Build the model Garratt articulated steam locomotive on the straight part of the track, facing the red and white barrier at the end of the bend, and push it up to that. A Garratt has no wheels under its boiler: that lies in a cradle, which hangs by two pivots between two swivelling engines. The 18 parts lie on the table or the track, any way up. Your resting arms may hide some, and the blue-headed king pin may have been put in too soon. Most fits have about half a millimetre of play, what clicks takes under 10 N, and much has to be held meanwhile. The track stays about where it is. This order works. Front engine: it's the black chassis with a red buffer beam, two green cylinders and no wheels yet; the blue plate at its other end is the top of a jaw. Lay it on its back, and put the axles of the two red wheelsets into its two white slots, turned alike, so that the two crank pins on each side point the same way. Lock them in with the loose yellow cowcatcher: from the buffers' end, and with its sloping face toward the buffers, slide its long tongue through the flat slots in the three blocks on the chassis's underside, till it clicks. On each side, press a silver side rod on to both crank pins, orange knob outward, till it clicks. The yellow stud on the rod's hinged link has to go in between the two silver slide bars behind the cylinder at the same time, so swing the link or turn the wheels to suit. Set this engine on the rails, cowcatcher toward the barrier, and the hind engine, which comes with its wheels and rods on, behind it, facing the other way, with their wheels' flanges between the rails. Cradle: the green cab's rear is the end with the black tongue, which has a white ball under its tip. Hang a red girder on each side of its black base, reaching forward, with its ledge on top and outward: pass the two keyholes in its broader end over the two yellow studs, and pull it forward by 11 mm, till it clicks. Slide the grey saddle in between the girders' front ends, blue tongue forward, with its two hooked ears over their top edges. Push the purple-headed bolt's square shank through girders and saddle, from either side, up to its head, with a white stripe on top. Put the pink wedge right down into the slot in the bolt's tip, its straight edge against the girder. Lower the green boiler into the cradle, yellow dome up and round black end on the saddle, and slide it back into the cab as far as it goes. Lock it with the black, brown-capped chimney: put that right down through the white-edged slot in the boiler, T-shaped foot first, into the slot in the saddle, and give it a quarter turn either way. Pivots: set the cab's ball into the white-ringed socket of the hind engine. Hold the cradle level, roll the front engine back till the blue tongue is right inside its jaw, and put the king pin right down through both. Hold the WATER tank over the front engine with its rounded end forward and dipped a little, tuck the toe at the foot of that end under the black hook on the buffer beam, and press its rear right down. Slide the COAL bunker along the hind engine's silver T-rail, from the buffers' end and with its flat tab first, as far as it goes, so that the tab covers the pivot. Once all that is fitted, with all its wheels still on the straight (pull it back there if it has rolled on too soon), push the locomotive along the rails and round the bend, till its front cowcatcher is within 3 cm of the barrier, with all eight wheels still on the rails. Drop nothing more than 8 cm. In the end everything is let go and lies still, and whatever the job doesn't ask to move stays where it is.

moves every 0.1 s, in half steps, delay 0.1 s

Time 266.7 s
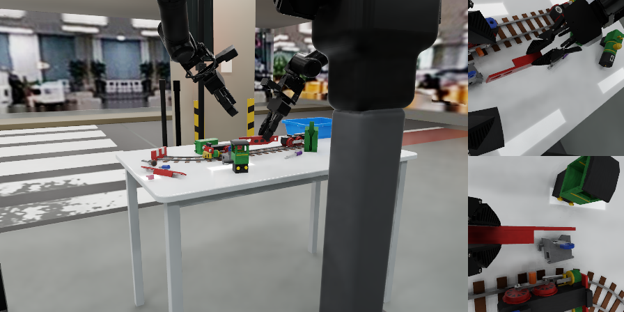C513 R528561590451585478455497589022e627456607 L503532565559575531511531406081e471438479

R470562412498530493490 L460606438465488483500
R476554424498526493490 L462604436465490483500
R482536455498518496490e484556472 L470582451474492487500
R493522471497508498490e498542480 L478560467483494492500
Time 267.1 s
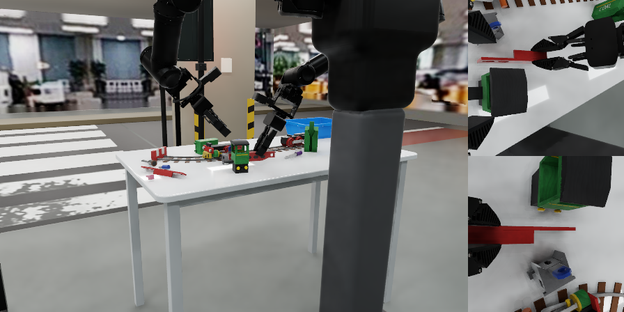C513 R522572573452587488474499597022e618468601 L496550553567572519521507402081e471446489

R496510492 L487534482491498495500
R497504498 L493520489494500498500
L498506499
hold
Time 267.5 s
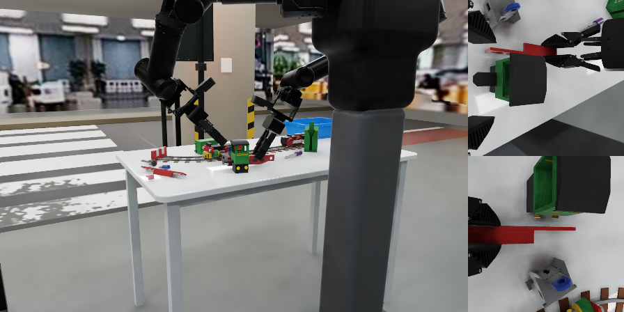C513 R521574571452587489477500597022e618473599 L494556550569570516522500403081e472453493

hold
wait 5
L515518504
L526530506
L529530503
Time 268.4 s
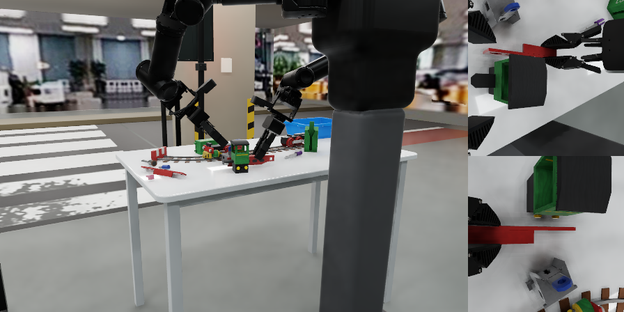C513 R521574571452587489477500597022e618473599 L496558551569570516523500403081e473454494

L523522503
L520518503
L519516502
L516514500
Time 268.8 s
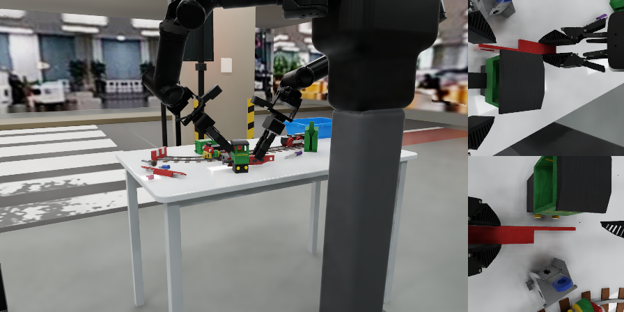C513 R521574571452587489477500597022e618473599 L500563552569571516523500403081e473456497

L510508500
L510508500
L512510502
L513512500
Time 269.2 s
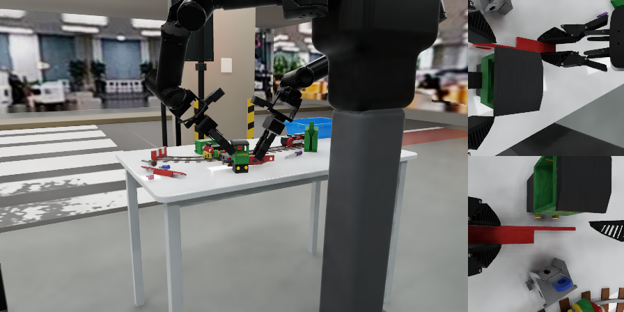C513 R521574571452587489477500597022e618473599 L502565552569571516523500403081e474457498

L509508502
L504504501
hold
hold
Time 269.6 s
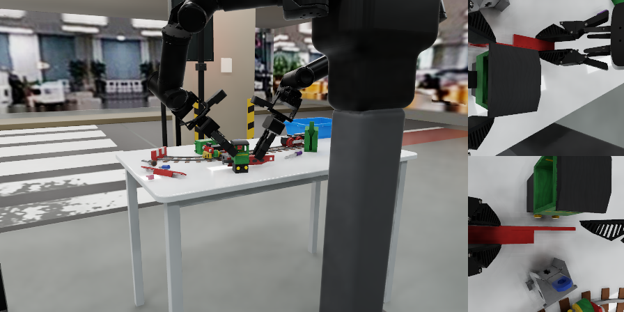C513 R521574571452587489477500597022e618473599 L503566552569570516522500403081e474458499

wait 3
L500500500500500500460
L500500500500500500460
L501500498500500500460
L500500500500500500460
